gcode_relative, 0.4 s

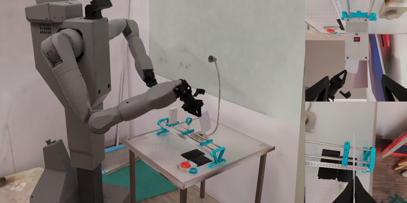R 681 18 277, 40 42 -81, 86 -49 17, 2. L 395 304 232, 70 -51 -51, 59 81 0, 72. Camera 994 -1602 950, -31 89 -34, 94 33 0

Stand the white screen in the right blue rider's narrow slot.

T1 G91 G1 X6.1 Y4.1 Z-11.3 A-0.1 B2.4 C-1.6 S0.6
T2 G91 G1 X0.0 Y0.0 Z0.0 A0.0 B0.0 C0.0 S73.3
